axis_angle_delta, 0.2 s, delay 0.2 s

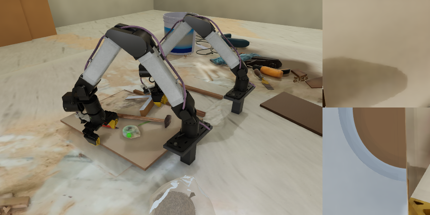R 309 3 46, -23 20 -95, 16 -96 -25, 43. L 317 367 58, 2 -26 -97, 11 -96 26, 89. Camera -366 872 649, 53 -69 -49, -79 -62 0

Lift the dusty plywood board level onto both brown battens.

right position: 1.7 0.7 6.2; rotation: 0.80 -0.59 -0.05 6.1; gripper: 4.0
left position: -0.9 -7.3 3.4; rotation: -0.93 0.34 -0.11 3.5; gripper: 8.8
